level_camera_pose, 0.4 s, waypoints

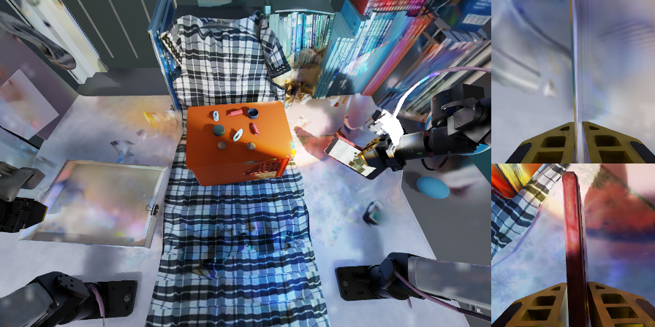R 325 434 263, -48 83 30, 64 10 76, 13. L -481 483 116, 2 97 25, 100 1 -10, 3. Camera 561, 3 88 47, 100 -3 0
R581608316452583530564510576013 L380621279502597525600501490003

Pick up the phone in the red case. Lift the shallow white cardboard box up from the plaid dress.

R576586321450581531549497587000 L402616276508597523597498475000
